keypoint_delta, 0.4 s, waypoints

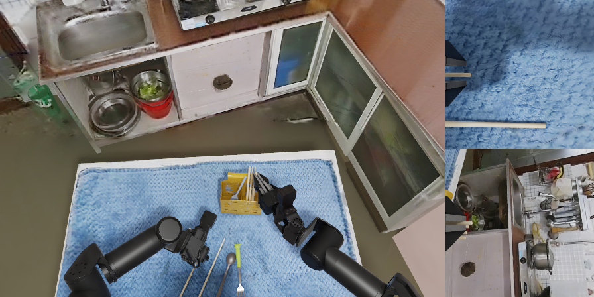R 106 1050 488, -47 16 87, 88 10 46, 4. L -100 1270 281, 0 100 1, 91 1 -42, 17. Camera 1285, -1 87 50, 100 1 0

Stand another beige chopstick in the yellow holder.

R500520496487494494512497507 L502502499484500505515500491
